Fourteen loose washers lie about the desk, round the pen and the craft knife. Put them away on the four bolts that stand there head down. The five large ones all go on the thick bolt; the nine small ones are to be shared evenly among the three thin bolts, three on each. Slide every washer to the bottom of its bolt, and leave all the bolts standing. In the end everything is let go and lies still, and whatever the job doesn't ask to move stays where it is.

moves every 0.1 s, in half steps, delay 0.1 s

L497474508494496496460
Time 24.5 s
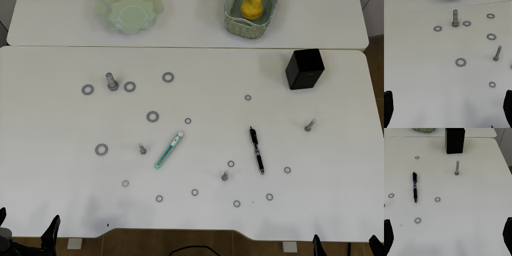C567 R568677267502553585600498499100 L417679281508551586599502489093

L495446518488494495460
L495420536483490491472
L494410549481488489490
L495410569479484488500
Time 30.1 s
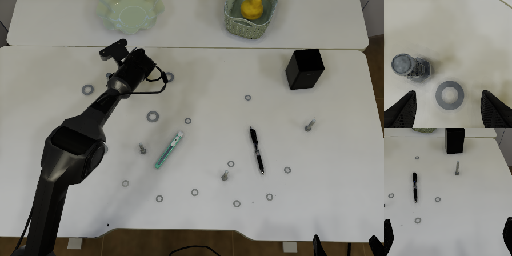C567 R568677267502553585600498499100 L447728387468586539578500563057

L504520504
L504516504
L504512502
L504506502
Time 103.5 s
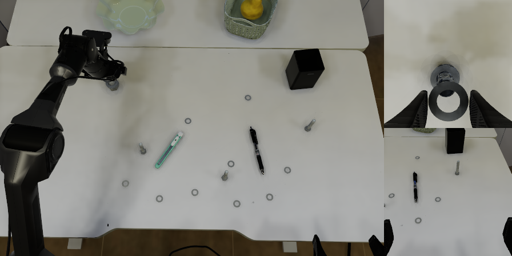C567 R568677267501553585600499499100 L436722386506595530599497489036

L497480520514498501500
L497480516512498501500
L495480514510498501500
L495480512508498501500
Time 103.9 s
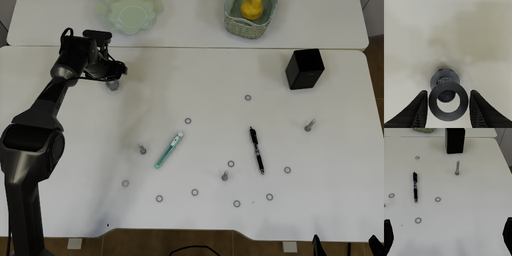C567 R568677267501553585600499499100 L437722387506595532599497490036

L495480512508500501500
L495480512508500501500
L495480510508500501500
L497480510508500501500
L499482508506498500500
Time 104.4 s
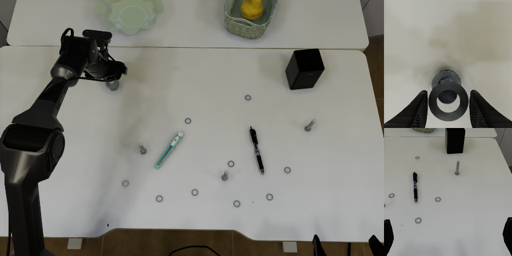C567 R568677267501553585600499499100 L436722387505594533599498490036

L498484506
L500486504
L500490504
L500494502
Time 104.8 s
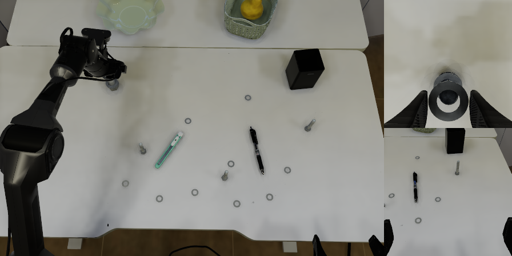C567 R568677267501553585600499499100 L436720388505594534600498490036

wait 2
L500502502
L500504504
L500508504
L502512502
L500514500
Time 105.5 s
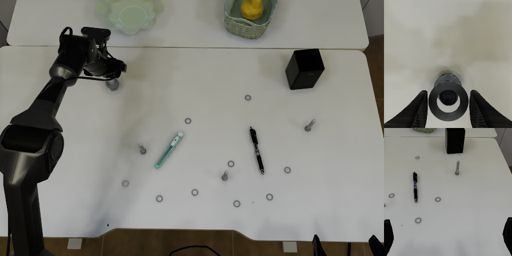C567 R568677267501553585600499499100 L436720389506593536600498490036

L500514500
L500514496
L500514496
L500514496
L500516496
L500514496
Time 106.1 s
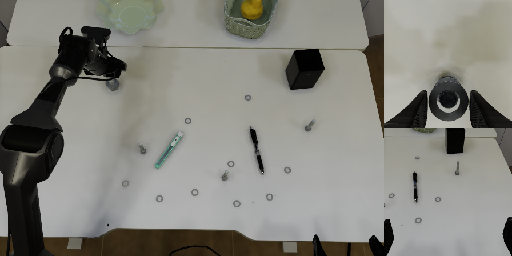C567 R568677267501553585600499499100 L436720389506593536600498490036

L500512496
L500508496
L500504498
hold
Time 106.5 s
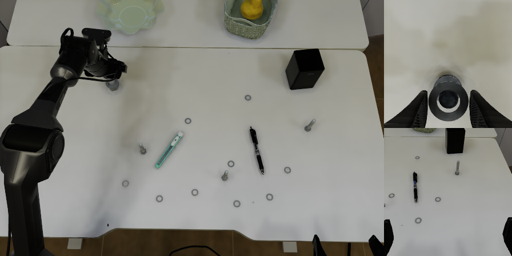C567 R568677267501553585600499499100 L436722388505594535600498490036

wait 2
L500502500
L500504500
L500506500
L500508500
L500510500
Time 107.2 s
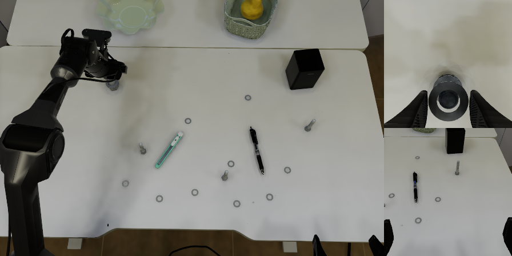C567 R568677267501553585600499499100 L436722388505594535600498490036

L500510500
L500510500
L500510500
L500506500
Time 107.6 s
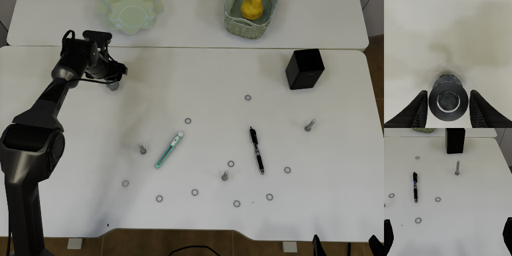C567 R568677267501553585600499499100 L436724388505594535600498490036

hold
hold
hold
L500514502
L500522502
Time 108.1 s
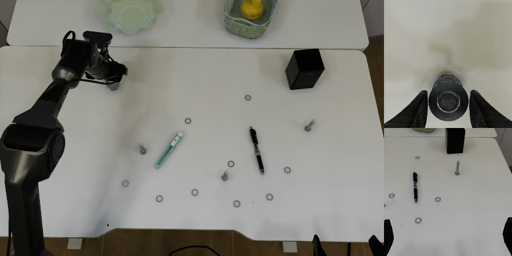C567 R568677267501553585600499499100 L436724388505594535600498490036

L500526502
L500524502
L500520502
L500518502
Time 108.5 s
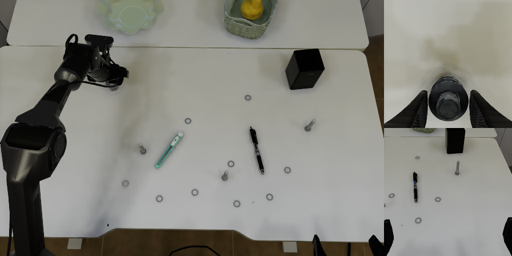C567 R568677267501553585600499499100 L436729388505594535600498490036

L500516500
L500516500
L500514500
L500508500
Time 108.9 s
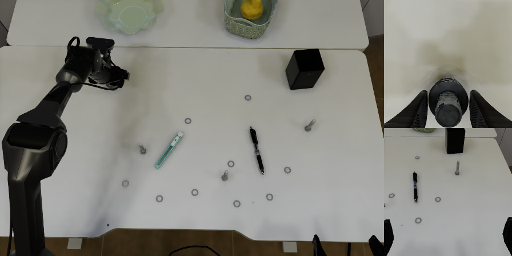C567 R568677267501553585600499499100 L436731388506594535600498491036

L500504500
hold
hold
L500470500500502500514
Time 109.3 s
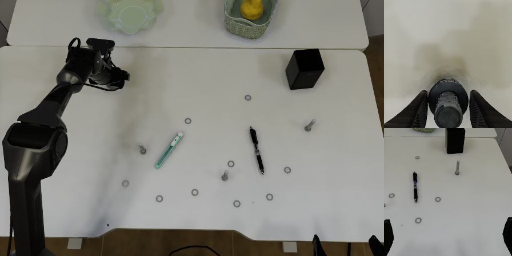C567 R568677267501553585600499499100 L436732388506594535600498491038

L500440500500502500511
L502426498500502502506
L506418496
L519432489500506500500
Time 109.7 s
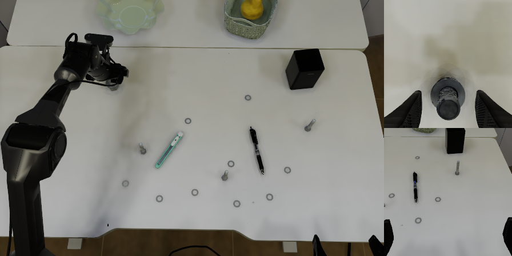C567 R568677267501553585600499499100 L436724389505593535600498490047

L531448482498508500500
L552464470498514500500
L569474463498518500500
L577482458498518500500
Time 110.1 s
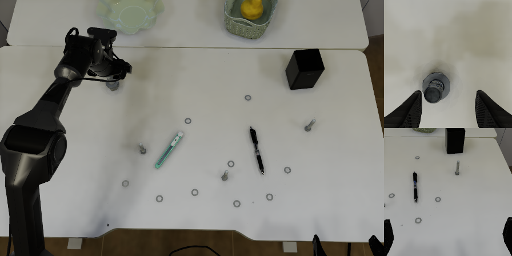C567 R568677267501553585600499499100 L445719385508594534599498484047

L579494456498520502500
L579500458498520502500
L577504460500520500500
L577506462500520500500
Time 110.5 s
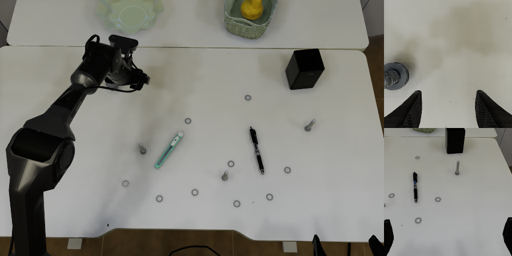C567 R568677267501553585600499499100 L456720378510595531597498475047

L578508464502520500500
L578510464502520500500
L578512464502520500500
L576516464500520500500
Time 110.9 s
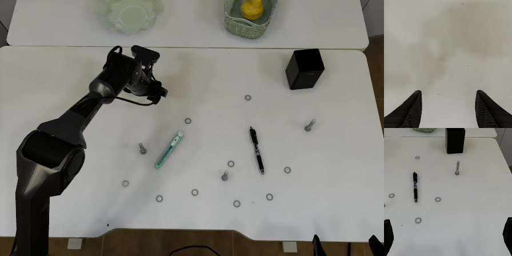C567 R568677267501553585600499499100 L469723372513595529593498464047

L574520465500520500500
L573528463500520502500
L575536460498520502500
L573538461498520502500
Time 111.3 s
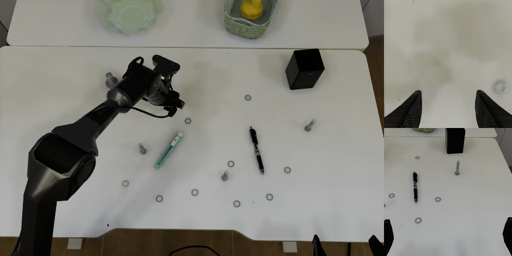C567 R568677267501553585600499499100 L482727366516595528589498455047

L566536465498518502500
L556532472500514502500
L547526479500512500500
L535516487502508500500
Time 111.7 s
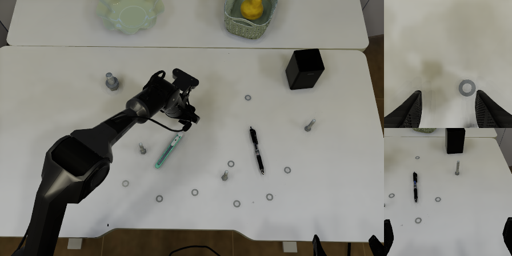C567 R568677267501553585600499499100 L492734359517595524585498447047

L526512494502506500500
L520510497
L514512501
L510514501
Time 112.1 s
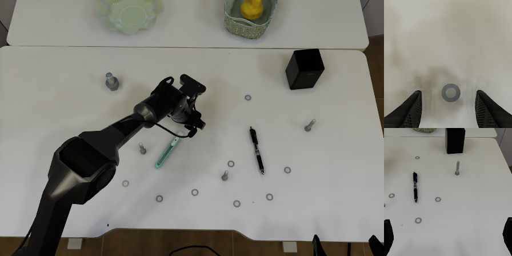C567 R568677267501553585600499499100 L494736358518595524584498445047

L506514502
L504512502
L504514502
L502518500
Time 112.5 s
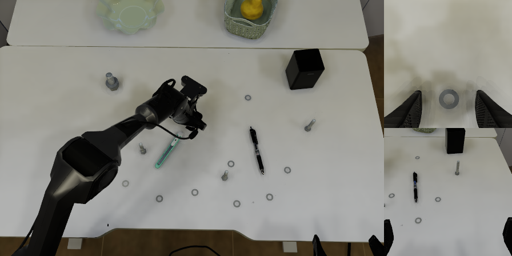C567 R568677267501553585600499499100 L495738359518595525584498445047

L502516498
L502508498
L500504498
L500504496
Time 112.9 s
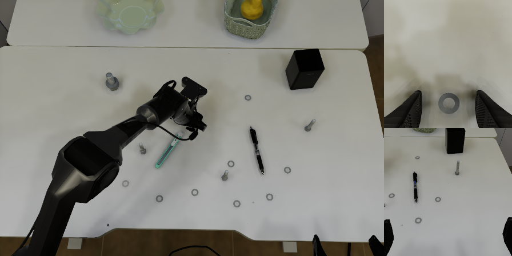C567 R568677267501553585600499499100 L495740359518595525583499445047

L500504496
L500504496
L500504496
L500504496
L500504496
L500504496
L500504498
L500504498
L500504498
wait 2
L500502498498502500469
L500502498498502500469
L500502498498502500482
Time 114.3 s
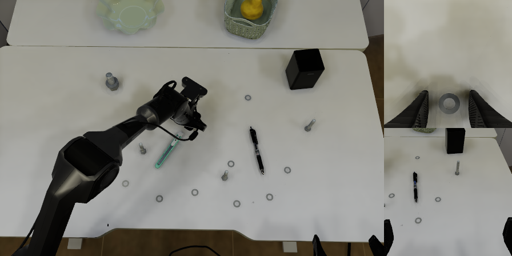C567 R568677267501553585600499499100 L495740359518595526583499445019

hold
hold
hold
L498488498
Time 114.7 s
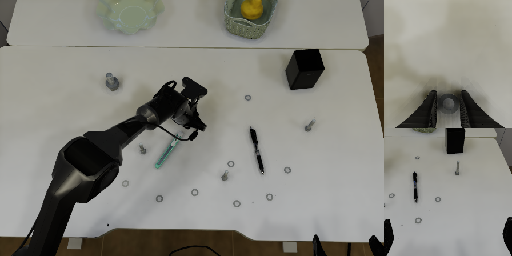C567 R568677267501553585600499499100 L495740359519595525583498444019

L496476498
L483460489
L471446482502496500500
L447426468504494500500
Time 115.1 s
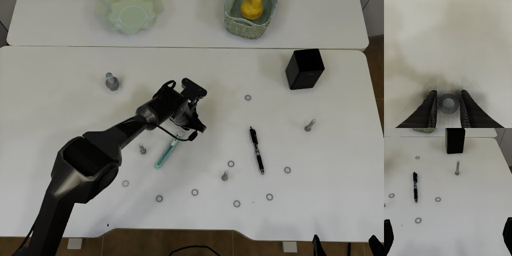C567 R568677267501553585600499499100 L492738354517596521583498444019

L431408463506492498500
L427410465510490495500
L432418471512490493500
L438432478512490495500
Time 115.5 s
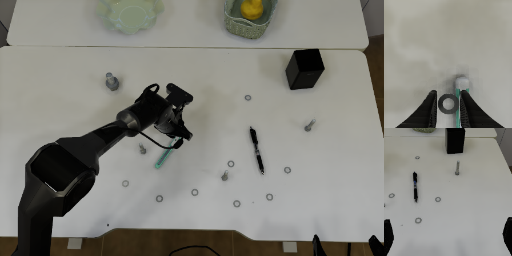C567 R568677267501553585600499499100 L481729346515597521585498447019

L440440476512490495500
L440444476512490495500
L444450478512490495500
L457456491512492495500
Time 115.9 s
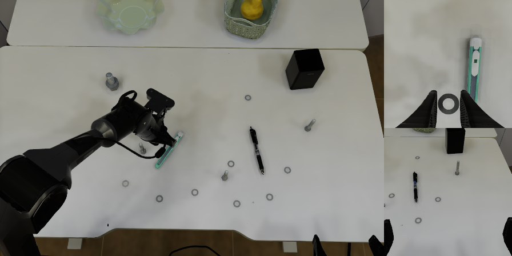C567 R568677267501553585600499499100 L471722338515596522588498452019

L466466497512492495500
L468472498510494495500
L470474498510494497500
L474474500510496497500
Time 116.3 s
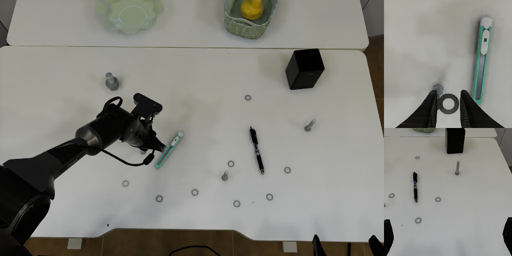C567 R568677267501553585600499499100 L466721335514597522589497454019

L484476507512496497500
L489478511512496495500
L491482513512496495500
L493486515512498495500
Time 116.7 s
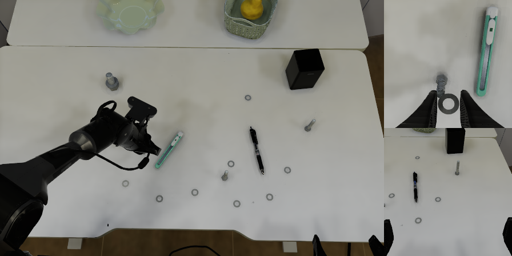C567 R568677267501553585600499499100 L464722333514596523589498455019

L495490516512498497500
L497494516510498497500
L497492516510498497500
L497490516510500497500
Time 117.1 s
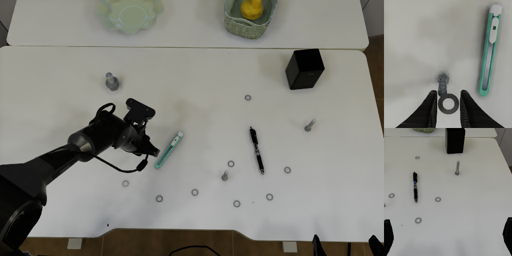C567 R568677267501553585600499499100 L463723333514596523590498456019

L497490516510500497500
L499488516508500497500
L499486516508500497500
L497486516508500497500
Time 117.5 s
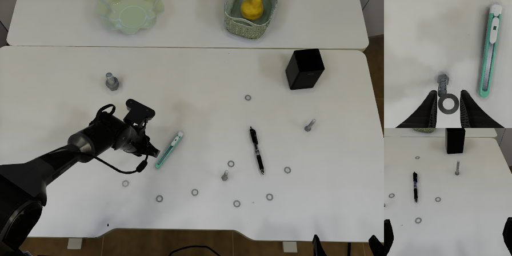C567 R568677267501553585600499499100 L463723333514596524590498456019

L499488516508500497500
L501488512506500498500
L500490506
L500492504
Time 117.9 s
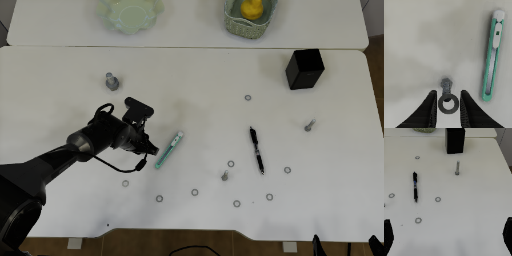C567 R568677267501553585600499499100 L463722335515595526590498456019

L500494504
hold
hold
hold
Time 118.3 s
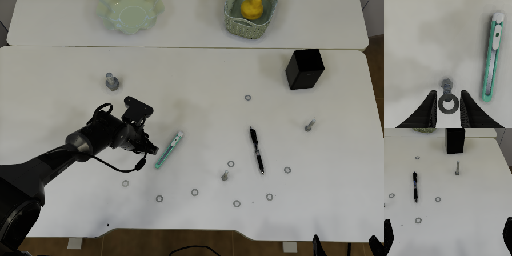C567 R568677267501553585600499499100 L463722335515595527590498456019

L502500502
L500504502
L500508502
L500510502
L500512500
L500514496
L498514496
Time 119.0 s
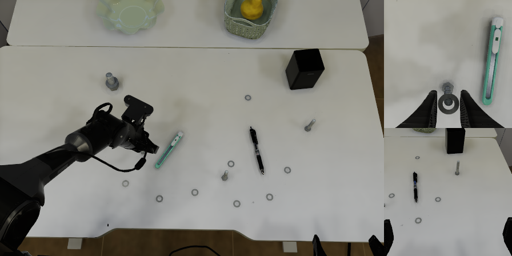C567 R568677267501553585600499499100 L463721336516594528590498456019

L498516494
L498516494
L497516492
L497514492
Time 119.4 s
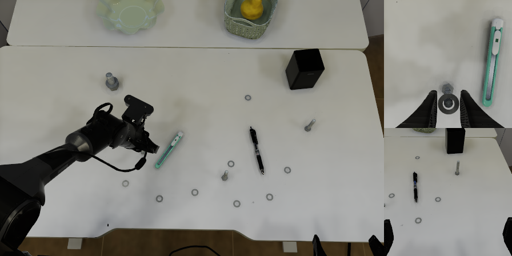C567 R568677267501553585600499499100 L463722336516595528590498456019

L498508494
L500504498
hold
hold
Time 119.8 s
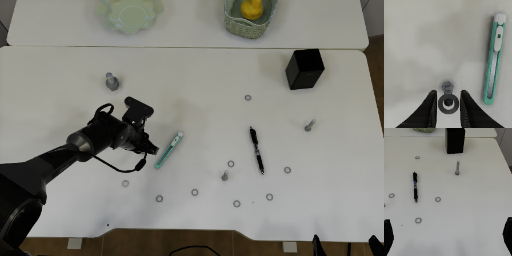C567 R568677267501553585600499499100 L463723335516595527590498456019

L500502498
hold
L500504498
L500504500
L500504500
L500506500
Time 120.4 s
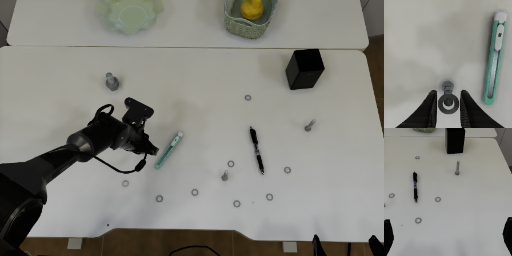C567 R568677267501553585600499499100 L463724335516595527590498456019

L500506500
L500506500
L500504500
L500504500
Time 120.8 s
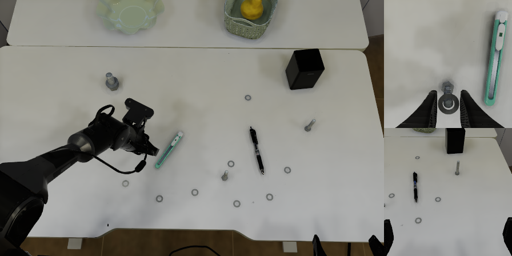C567 R568677267501553585600499499100 L463725335516595527590498456019

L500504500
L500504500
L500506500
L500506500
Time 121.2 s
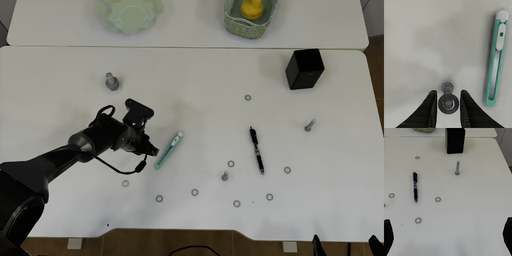C567 R568677267501553585600499499100 L463725335516595527590498456019

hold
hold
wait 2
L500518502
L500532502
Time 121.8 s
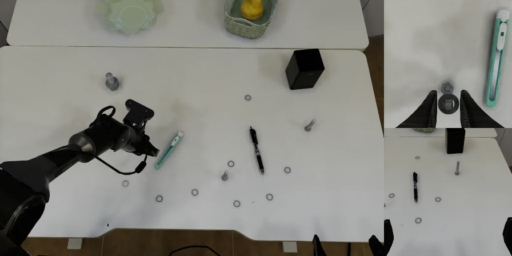C567 R568677267501553585600499499100 L463726335516595527590498456019

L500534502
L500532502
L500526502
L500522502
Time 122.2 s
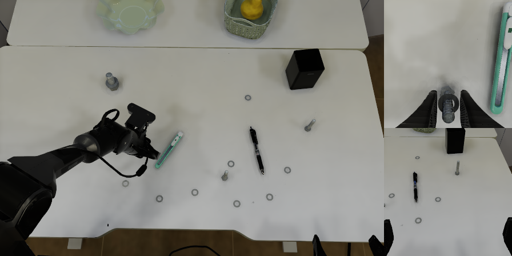C567 R568677267501553585600499499100 L463732335516595527589498455019

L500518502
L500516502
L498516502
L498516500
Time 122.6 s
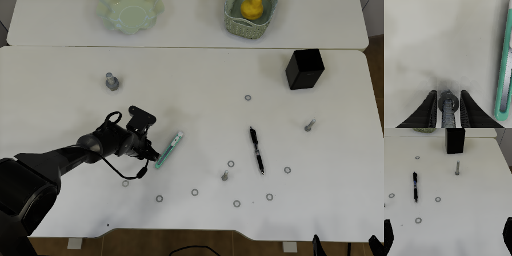C567 R568677267501553585600499499100 L463736335516595527589498455019

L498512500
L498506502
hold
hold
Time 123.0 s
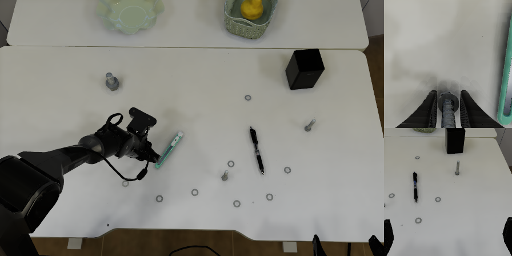C567 R568677267501553585600499499100 L463737335516595527589498455019

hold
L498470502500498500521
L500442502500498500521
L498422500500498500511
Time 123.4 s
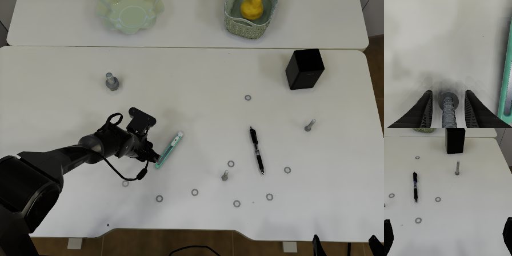C567 R568677267501553585600499499100 L463733336515595527590498456038

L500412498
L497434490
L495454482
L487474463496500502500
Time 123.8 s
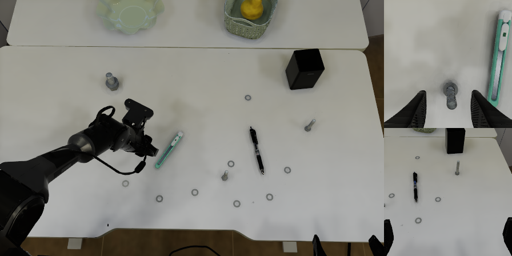C567 R568677267501553585600499499100 L462724335515595528590499456038

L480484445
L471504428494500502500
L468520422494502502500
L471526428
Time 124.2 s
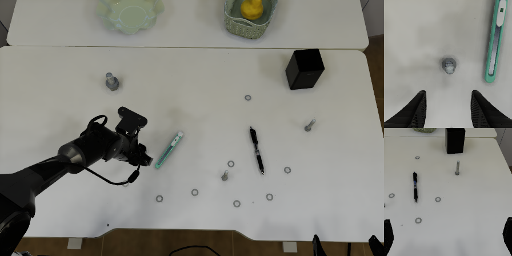C567 R568677267501553585600499499100 L457725325513596525590498457038

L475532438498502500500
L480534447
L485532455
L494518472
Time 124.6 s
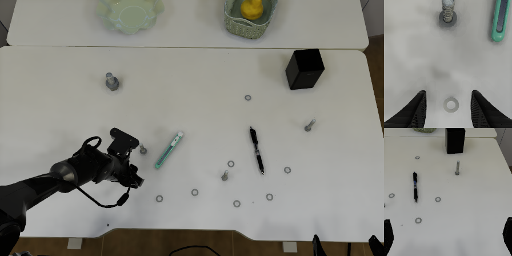C567 R568677267501553585600499499100 L452732314512597522590498456038

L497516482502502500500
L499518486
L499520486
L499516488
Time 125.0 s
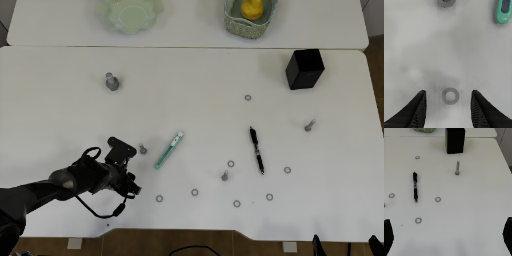C567 R568677267501553585600499499100 L451735312513596523590499456038

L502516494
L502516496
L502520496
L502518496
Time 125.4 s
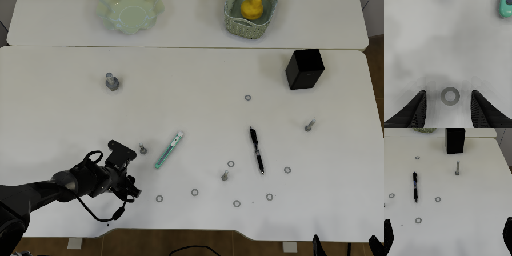C567 R568677267501553585600499499100 L451737312513596524590499456038

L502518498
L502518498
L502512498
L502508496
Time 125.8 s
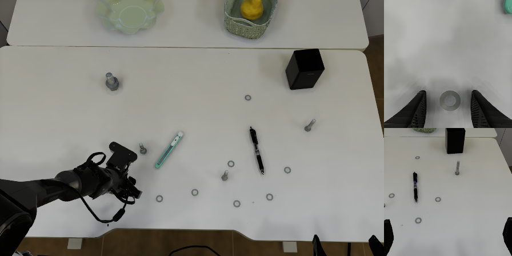C567 R568677267501553585600499499100 L451740312513596524590499456039

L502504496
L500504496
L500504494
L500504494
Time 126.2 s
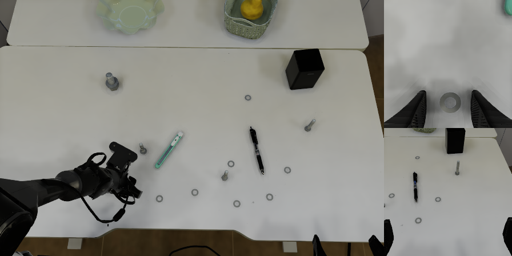C567 R568677267501553585600499499100 L451740312513596524590499456039

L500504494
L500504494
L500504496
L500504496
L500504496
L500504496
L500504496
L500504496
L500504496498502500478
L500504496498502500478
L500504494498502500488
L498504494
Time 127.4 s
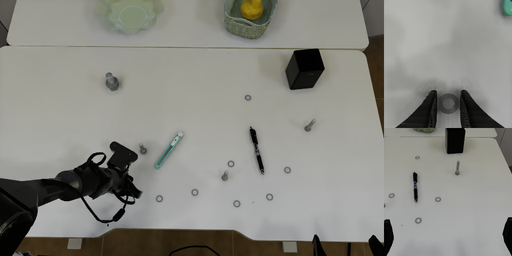C567 R568677267501553585600499499100 L452740312514596524589499454019

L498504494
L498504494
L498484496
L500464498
